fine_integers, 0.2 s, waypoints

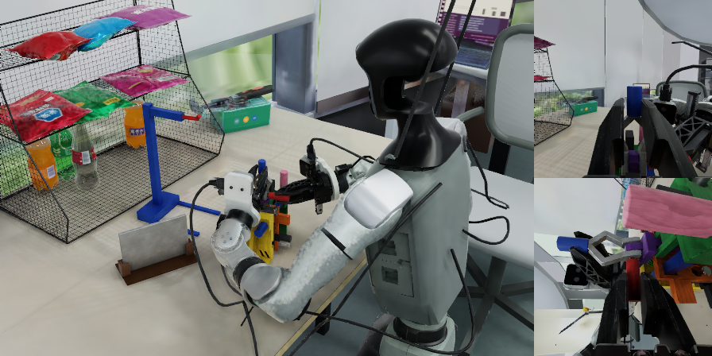R 245 -6 128, 66 74 -14, 3 -21 -98, 13. L 281 11 183, 21 -89 41, -97 -23 0, 14. Camera -261 819 710, 48 -73 -49, -84 -55 0
24472,-629,12798,-16840,4913,-6565,1267,28097,1136,18262,10234,-8075,15722,1378

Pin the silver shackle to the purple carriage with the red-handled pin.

25171,-652,12890,-16831,4927,-6686,0,27957,1156,18253,10194,-8108,15702,0
